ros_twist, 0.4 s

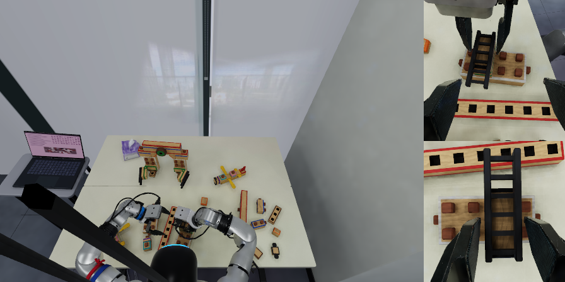R 284 9 87, 15 47 -87, 96 -29 1, 40. L 272 93 143, -11 -77 -63, -99 16 -2, 79. Camera -62 -68 1000, 68 -4 -73, -3 -100 2

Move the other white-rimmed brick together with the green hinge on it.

right_twist: {linear: {x: -0.001, y: -0.023, z: 0.086}, angular: {x: 0.02, y: -0.01, z: -0.02}}
right_gripper: {position: 0.047}
left_twist: {linear: {x: 0.034, y: -0.022, z: -0.023}, angular: {x: -0.26, y: -0.03, z: 0.62}}
left_gripper: {position: 0.080}
